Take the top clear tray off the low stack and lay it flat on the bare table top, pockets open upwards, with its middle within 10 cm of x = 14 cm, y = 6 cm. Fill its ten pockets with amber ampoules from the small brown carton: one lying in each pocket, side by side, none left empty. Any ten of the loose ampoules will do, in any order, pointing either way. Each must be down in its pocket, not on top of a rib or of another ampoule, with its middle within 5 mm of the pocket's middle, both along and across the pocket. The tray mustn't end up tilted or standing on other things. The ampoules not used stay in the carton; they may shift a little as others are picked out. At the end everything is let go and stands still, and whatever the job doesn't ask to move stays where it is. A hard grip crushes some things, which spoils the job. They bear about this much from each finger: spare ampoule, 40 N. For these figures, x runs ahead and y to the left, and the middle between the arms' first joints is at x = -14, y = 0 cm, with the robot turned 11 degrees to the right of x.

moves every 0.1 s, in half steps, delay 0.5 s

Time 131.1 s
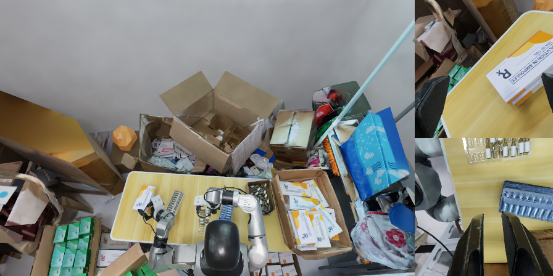C555 R509762323501599487515513598014e540703316 L418776336420534550560548564081e446765271

hold
hold
R504500514501508504500e509502503
R517502544502532512500e532514509
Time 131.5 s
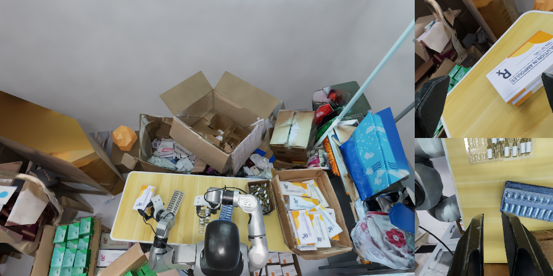C555 R509762323501599486516513598014e540703316 L418776336420534550560548564081e446765271

R548512584499566520500e563530516
R595526613498598523500e590546516
R653544620499620516500e608554505
R706562599497632505500e614558490
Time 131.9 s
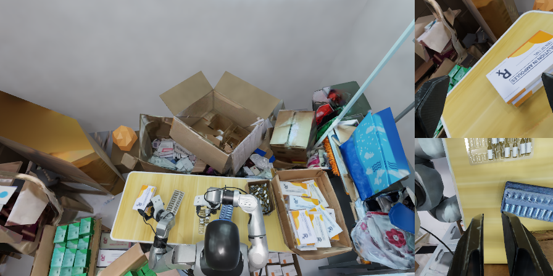C555 R509761323500599486517513598014e542704316 L418776336420534550560548564081e446765271

R738572557493632495500e607556475
R739570511490618485500e592546465
R705554478489596483500e569534465
R635534470492560485500e542520473
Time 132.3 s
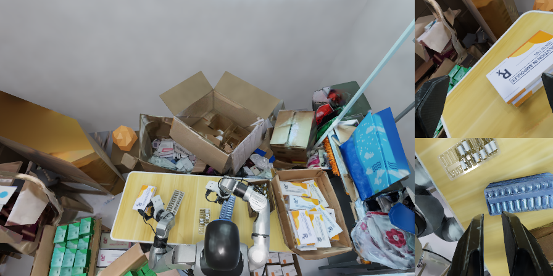C555 R521765338483598490556518581014e553709317 L418776336420534550560548564081e446765271

R562516482495528493500e518508487
R513506494498506498500
R503504495
R499504496
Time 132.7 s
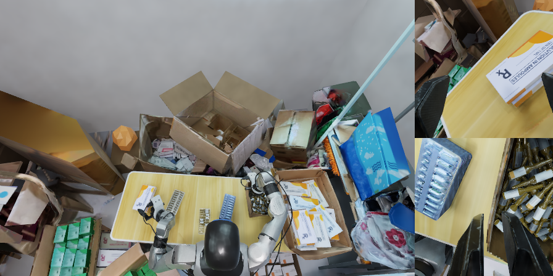C555 R563777347484599500598516515014e572718314 L418776336420534550560548564081e446765271

R499504496
R499504496
R502504498
R502504498
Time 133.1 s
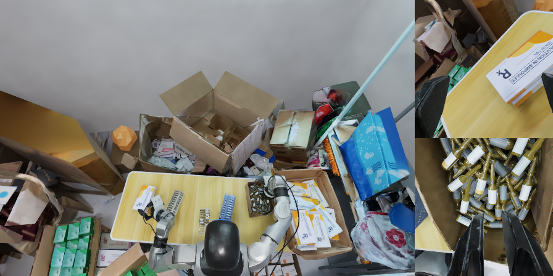C555 R576779345488599501599512494014e577720311 L418776336420534550560548564081e446765271

hold
hold
hold
hold
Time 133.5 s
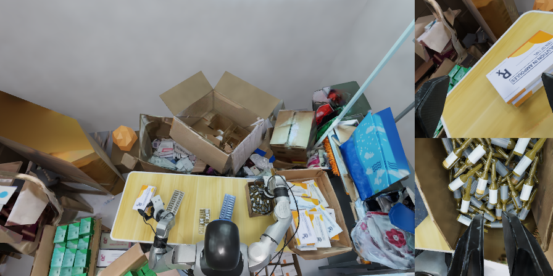C555 R575780344488599501599512495014e577720311 L418776336420534550560548564081e446765271

R500512500
R498524500
R498530500
R494530503
R495530505
R493522505
